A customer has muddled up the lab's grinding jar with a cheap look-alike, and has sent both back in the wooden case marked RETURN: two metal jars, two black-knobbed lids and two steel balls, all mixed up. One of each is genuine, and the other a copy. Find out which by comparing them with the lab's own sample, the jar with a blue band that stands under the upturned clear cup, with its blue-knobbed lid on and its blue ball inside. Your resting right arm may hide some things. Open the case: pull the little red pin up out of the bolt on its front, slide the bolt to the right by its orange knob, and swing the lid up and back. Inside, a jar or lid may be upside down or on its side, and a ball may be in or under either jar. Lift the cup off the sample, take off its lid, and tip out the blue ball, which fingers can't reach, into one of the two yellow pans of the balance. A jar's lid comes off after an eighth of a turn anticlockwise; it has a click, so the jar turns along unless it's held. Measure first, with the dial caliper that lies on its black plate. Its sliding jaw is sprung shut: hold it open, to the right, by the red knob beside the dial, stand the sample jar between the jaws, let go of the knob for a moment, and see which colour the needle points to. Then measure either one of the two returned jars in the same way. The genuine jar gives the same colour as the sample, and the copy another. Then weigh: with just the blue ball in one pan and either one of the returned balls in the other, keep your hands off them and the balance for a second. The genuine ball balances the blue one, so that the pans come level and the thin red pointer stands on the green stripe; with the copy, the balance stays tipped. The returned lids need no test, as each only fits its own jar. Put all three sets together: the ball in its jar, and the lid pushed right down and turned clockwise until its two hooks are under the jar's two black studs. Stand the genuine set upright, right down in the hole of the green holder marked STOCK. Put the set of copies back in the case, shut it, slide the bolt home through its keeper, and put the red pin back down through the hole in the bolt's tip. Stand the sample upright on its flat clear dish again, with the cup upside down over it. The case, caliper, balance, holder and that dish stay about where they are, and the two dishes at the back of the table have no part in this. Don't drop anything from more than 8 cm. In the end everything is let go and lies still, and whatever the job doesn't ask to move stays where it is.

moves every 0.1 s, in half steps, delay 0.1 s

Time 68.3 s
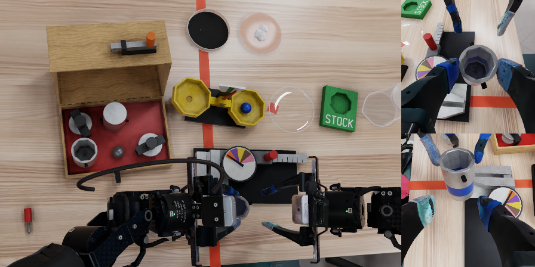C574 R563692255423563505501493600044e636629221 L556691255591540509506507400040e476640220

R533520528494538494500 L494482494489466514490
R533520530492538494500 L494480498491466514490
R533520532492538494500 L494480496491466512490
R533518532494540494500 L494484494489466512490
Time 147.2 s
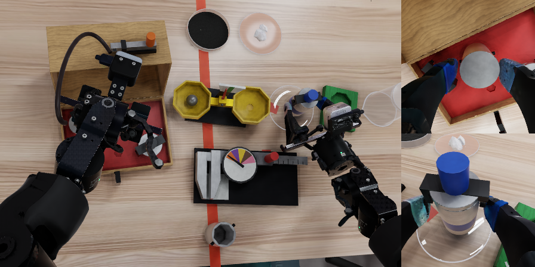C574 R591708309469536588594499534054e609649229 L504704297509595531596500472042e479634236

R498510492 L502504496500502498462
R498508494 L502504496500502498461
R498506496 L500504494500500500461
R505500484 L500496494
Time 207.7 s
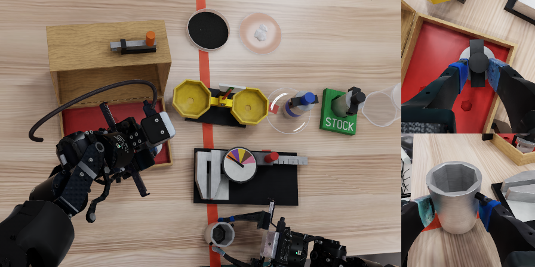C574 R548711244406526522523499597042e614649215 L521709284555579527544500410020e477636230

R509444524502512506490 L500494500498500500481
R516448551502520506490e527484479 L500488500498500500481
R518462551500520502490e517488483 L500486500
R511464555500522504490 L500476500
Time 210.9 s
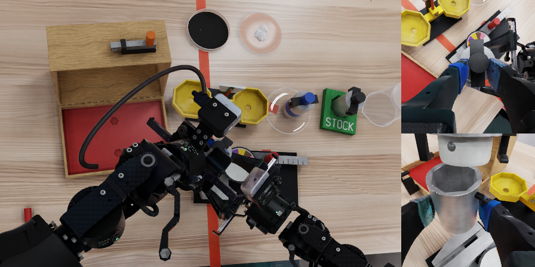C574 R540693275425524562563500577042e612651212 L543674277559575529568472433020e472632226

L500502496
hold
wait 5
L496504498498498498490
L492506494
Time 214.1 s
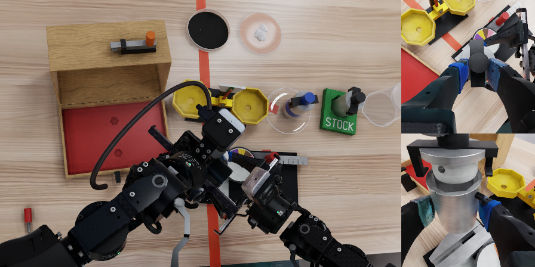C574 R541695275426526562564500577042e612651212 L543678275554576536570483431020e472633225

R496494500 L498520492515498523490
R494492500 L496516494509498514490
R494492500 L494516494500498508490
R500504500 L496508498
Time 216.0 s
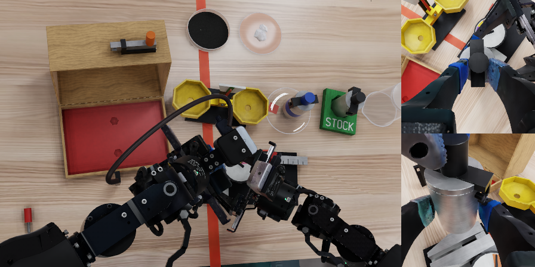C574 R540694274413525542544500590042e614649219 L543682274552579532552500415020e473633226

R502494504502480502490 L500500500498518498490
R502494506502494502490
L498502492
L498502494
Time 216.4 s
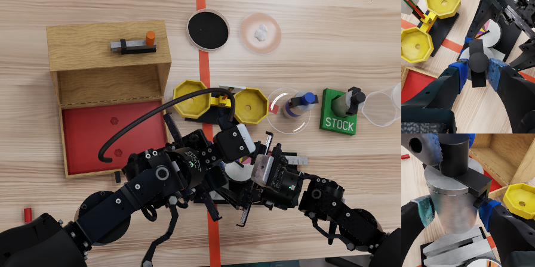C574 R540694274409524533534499594042e614648224 L544681274557578527544499410020e472632227

L498502494
L498502494
L500500496
hold
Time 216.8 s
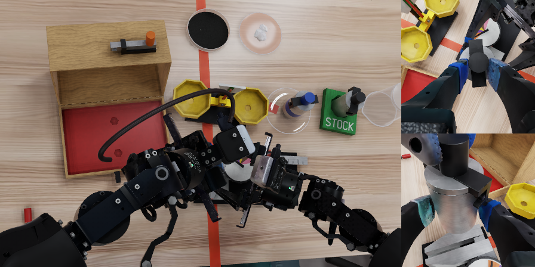C574 R540694274408524532533500594042e614648224 L543682274557578526544498410020e472632227

hold
hold
R500500500500500500531
R500500500500500500531
R500500500500500498526
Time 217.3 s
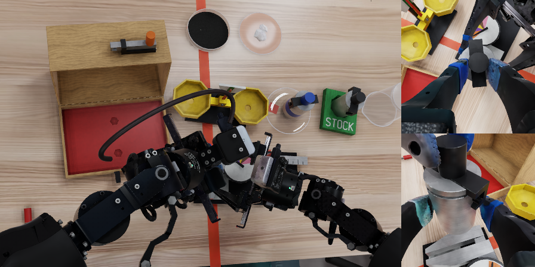C574 R540694274408524532532500595046e614648224 L543682273556579525543498410020e472632227

R500506498498500498507 L506492508
R502506498 L506494506
R502506498 L504496506
R500504498 L502498504
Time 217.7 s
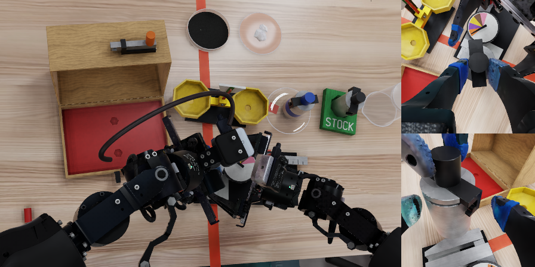C574 R539693274408522531532500595072e614648224 L543683273556579524542498409020e472632227

R514500493
R529496489
R545492484
R549486480
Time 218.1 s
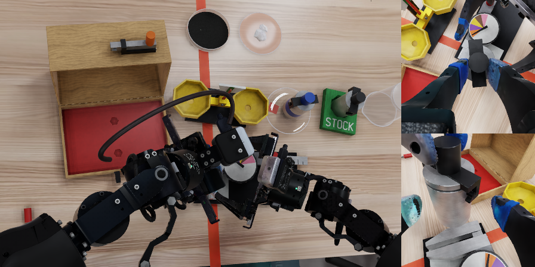C574 R542693274408524532533500595072e616647223 L543682273556579525543498410020e472632227

R551484480
R551486480
R558492493496510498509 L477506515502498500490
R568498507494520496509 L455514528502494500490
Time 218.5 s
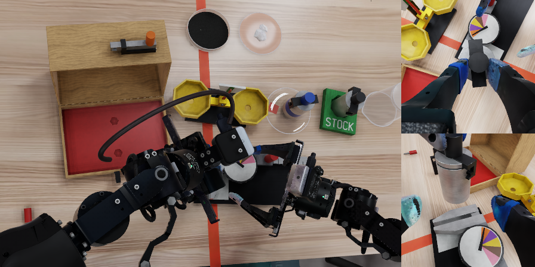C574 R554690270409524533534500594074e624642219 L543682273557579525543498410020e472632227

R573502513494522494505 L436524535500492504490
R550504508494514494500 L455518522498494504490
R550504508494516494500 L457516522498496502490
R559502513494520496500 L451514528500496500490
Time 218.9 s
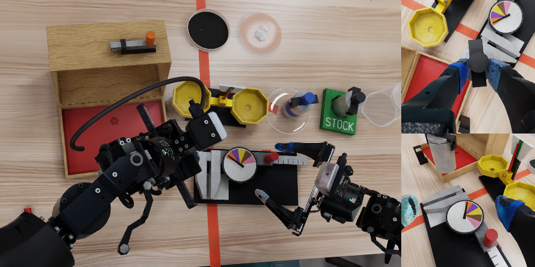C574 R566690272414529543546503589080e630638216 L534686279555579528547499411020e471630226

R575504514492522492500 L436518539502492502490
R552504508496516494500 L455512528502494502490
R550502508496516494500 L457512526500496502490
R560502511492520496500 L451514530500496500490
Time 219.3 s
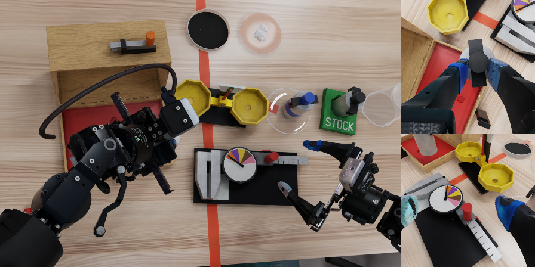C574 R578691275422534553558505582080e634634213 L525689284554579530550499413020e470629226

R577504516492522492500 L436518539500492502490
R552504508496514494500 L459510526
R552504508496516494500 L485514511
R564504511492522494500 L502520502
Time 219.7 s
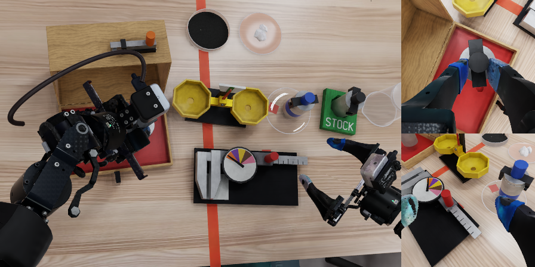C574 R589691278430537561568507573080e636631211 L515693290551580532553500415020e471629228

R579506516492524490500 L504528498
R552504508494514494500 L498524494
R554506509494514494500 L498516492
R566504511494520494500 L500512494e498492508
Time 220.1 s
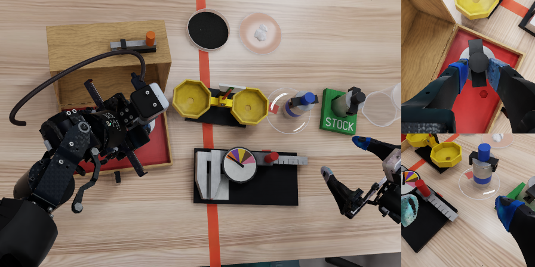C574 R600691280440543568577507563080e638628210 L516695291552579533553501415020e472631229

R579506514492524492500 L502510496e500492508
R554504509494516494500 L498506498
R554504511494516492500 L498502500500498500516
R565504513492520492500 L498502500500498500516
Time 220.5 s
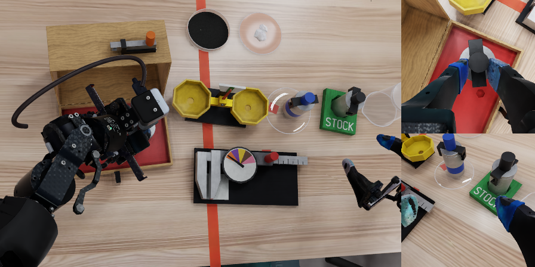C574 R612692283451548573585507552080e640625210 L516698290552579532552500415021e472630229

R579504518492524492500 L498502498500500502513
R554502511494516494500 L498502496
R547502520494516494500 L496504496
R556500535494520494500 L498504496
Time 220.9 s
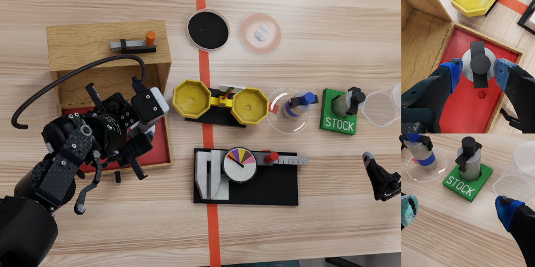C574 R623693285462553576591506541080e640624210 L516697291552579533553501415034e472630229

R568498545494526492500 L498502498
R539500528496516496500
R532500534498514496509 L494494496
R542502548494520496509 L490486494
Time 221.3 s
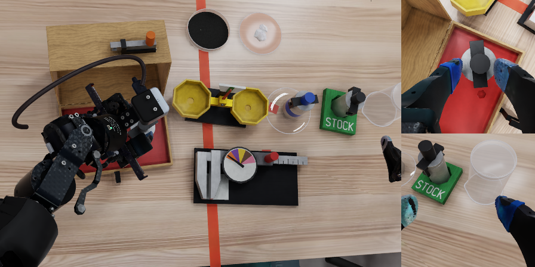C574 R634693292476559577596503527082e639625213 L516697290552579533552501415034e472630229

R549498560494526494505 L486480491
R536494546498518496500 L490486496
R513496521502506500500 L484474491
R502500504 L475456485
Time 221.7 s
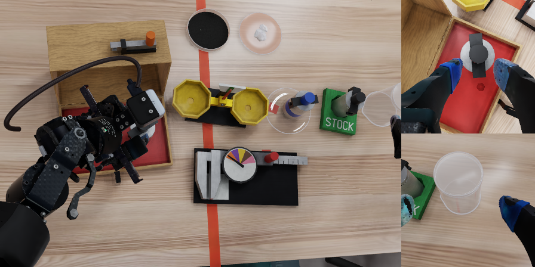C574 R642693300488562578599500515089e637629217 L514695288552579532552501415034e470628228

L482456503498482500500
L501464526496468500500
L518464537496464500500
L516464541496462502500
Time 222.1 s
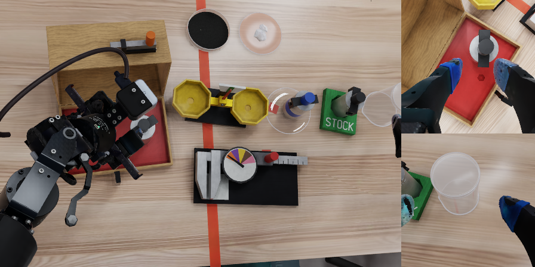C574 R643693300488562578599500514089e637629218 L510689289546581536563499422034e467625225

L516462541496464500500
L516462541496464500500
L514464541498462500500
L516464539498464500500
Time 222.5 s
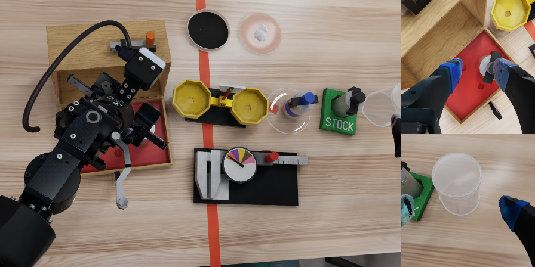C574 R642693300488562578599501515089e637629218 L512682298530584545584498446034e470626230

L514464537496464500500
L514462541496462500500
L514464541496462500500
L512466541496462502500
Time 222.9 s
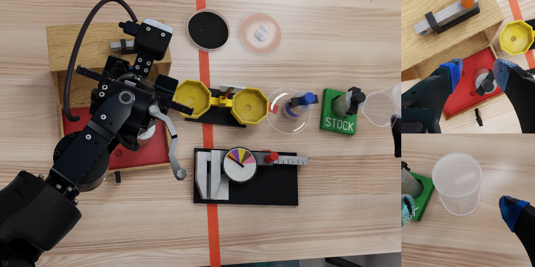C574 R642693300488562578599501515089e637629218 L514676305516587547596498472034e474627236

L505478526498478502500
L505480524500482502500
L499482524498474502500
L509478526500476502500
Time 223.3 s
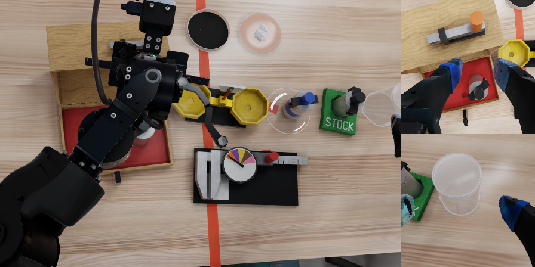C574 R642693300488562578599501515089e637629218 L515672310506588547600498491034e479627242

L505488516498488502500e523508515
L501490512498490502500e522510511
L499490514500486500500
L503492512498486500500
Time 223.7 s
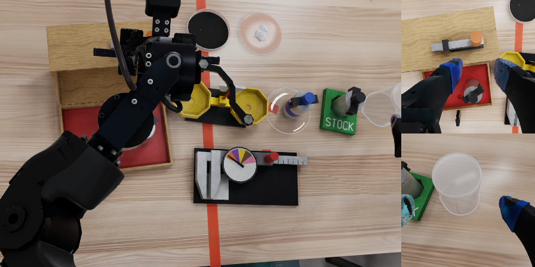C574 R642693300488562578599501515089e637629218 L516668314500588547600500500034e484627246

L501490514498488500500
L501486516500488500500
L501488514500486502500
L502492510500492502500
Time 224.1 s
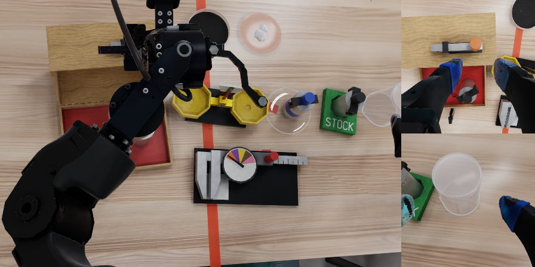C574 R642693300488562578599501515089e637629218 L516667316495589545599500511034e487627248

L502496506e512508503
Le506510498
hold
L500504498
